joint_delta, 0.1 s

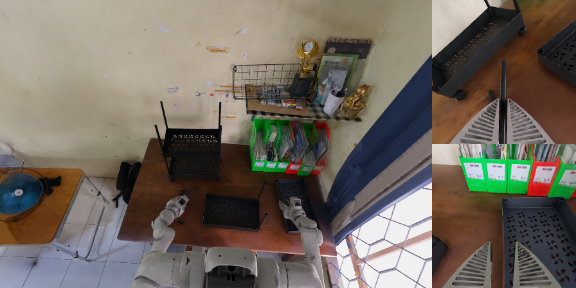R joints -92 -21 15 -116 13 -51 16, 497 -367 92, 70 8 -71, 11 -99 0, 39. L joints 98 16 -1 -125 36 39 -39, 467 265 98, 68 -11 -73, -55 -73 -40, 10. Camera -103 43 1389, 62 3 -78, 7 -100 2

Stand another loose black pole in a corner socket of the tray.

R500500500500500500500501 L550624520488564355525490
